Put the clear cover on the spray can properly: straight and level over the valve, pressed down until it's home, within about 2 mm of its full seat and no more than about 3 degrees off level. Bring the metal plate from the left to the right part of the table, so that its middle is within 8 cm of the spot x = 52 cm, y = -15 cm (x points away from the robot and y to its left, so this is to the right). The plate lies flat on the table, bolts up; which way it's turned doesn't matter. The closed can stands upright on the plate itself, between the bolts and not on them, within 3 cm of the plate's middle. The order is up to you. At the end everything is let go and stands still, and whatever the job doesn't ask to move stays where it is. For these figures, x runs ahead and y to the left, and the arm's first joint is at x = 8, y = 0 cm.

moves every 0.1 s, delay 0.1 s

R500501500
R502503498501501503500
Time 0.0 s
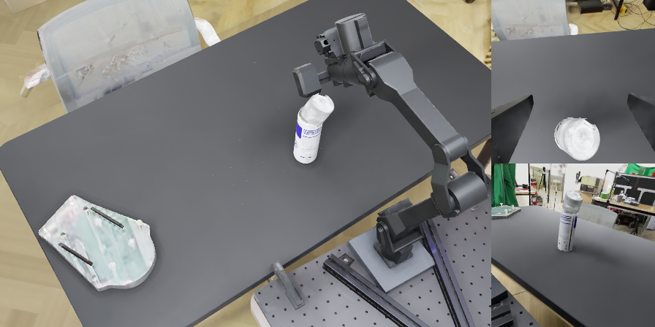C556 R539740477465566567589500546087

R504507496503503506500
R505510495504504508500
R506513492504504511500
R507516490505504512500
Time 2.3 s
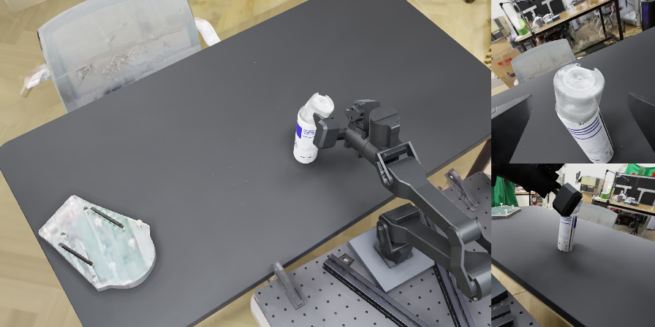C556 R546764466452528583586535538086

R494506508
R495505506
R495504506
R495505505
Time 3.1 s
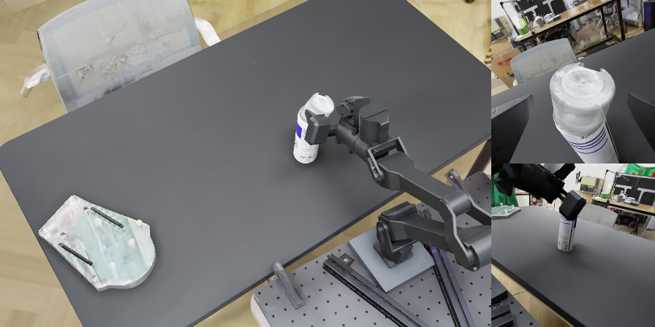C556 R542767470451528583585535539086

R498502503
R498502502500499500492
R498502503500500500492
R498502503
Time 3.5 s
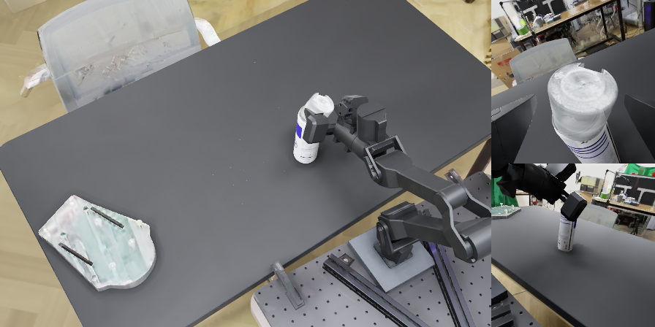C556 R542767471451527583585535539078

R497503503
R497502503
R497502503
R498503503
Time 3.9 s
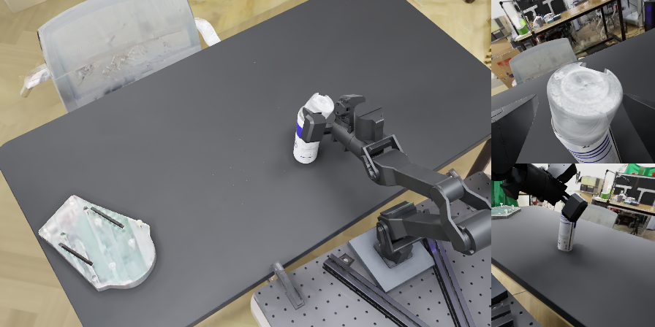C556 R540768473451527583585535539078

R498503503
R498502503
R498501503
R499501501500500501467
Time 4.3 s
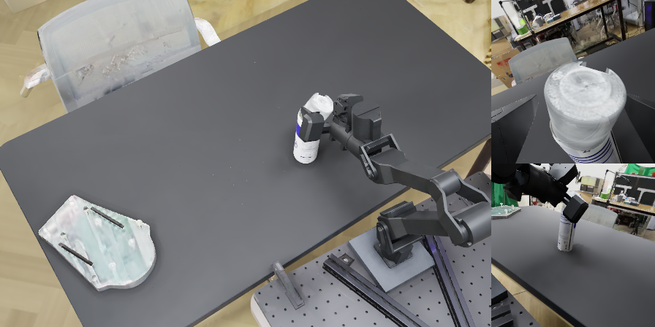C556 R540769474451527583585535539078

R500500500500500501467
R500501500499500500481
R500500500500500500492
R500501500500500500492
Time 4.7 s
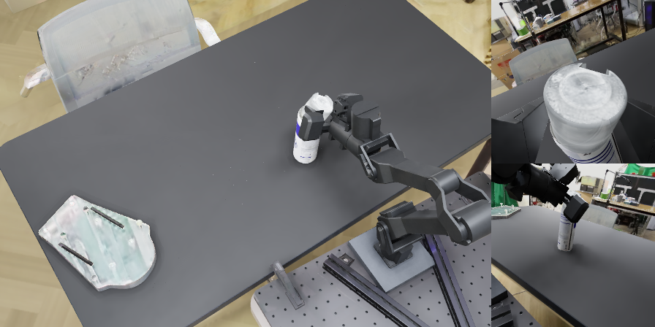C556 R539769474451527583585535538054

R500501500500500500492
hold
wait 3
R500495499500500496490
R500490499500500493490
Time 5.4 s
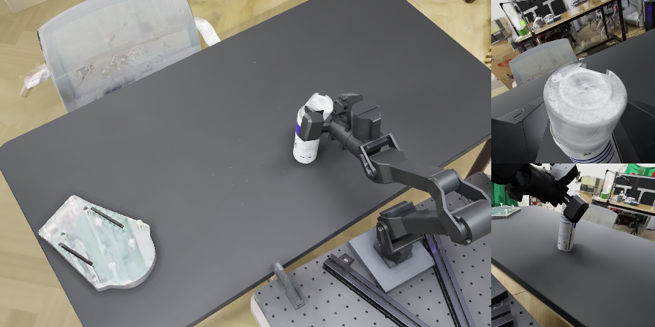C556 R539769474452528583586535538054

R499489500500500489490
R497490501501500486490
R496494500500500487490
R496496500500500490490
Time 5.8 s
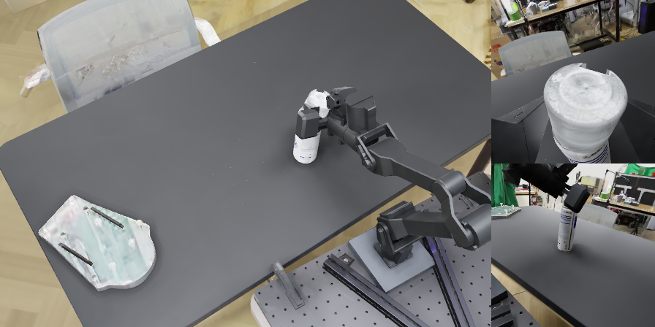C556 R539765474457536583590518539054

R497497500500500492490
R496497500501500492490
R497499500501500493490
R496500500501500493490
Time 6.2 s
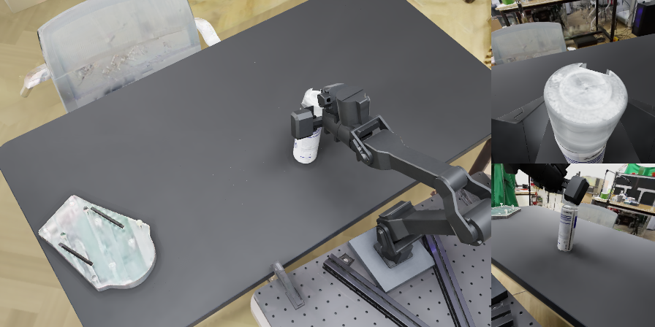C556 R537765474461541583592509539054

R496500501501500493490
R496500501501500493490
R498501500500500496490
hold
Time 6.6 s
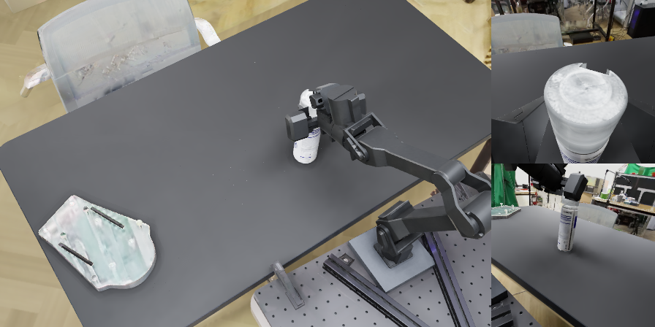C556 R536766474464543583592501539054

hold
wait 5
R500501500
R500503501
R500505501
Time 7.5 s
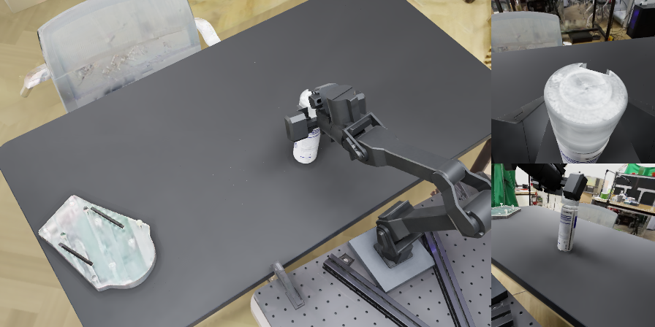C556 R536766474465544583592500539054

R500506500
R500505500
R500504500
R500505500
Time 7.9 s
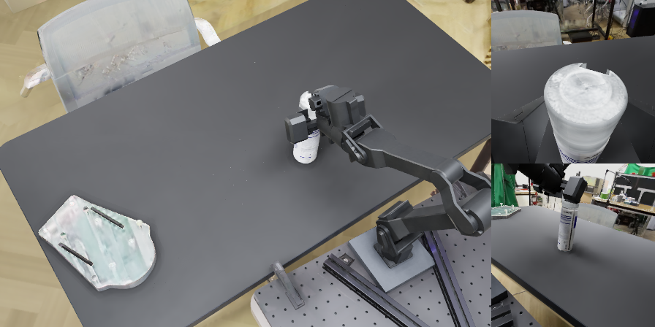C556 R536768474465543583592500539054

R500504500
R500505500
R500506500
R500506499
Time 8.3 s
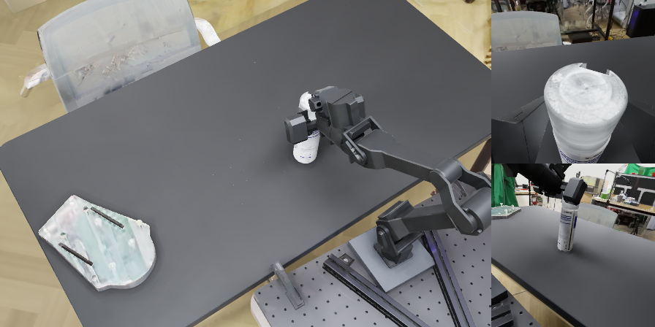C556 R536768474464542583592501539054

R500507499
R500508499
R500508499
R501508499
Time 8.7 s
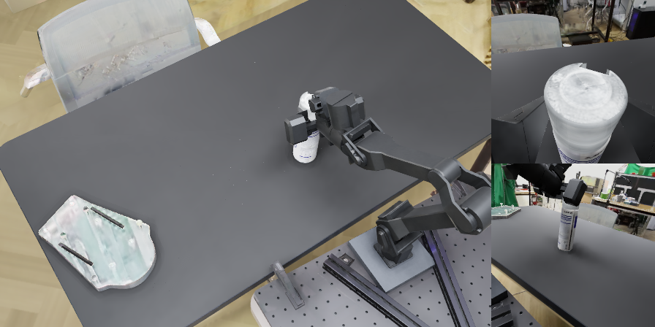C556 R536768474464541584592501539054

R501507499
R501507499
R501507499
R501506499
R500506498
R500506498
R501506499
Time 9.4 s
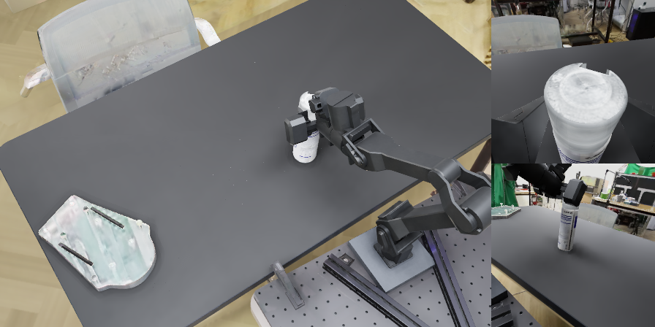C556 R536768474464540584592501539054

R501506499
R501506499
R501506499
R500506499
R501507498
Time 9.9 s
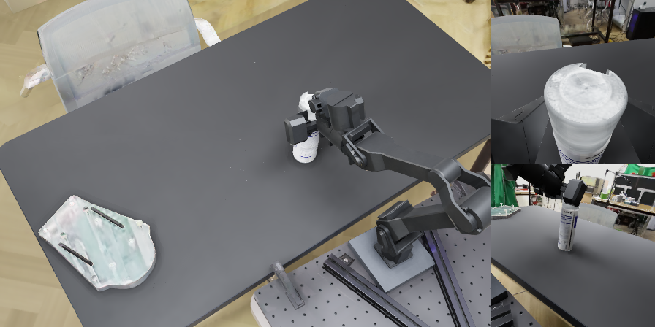C556 R536768474464541584592501539054

R501506499
R501500499
R500494498
R500496499
R500492500
R500488500
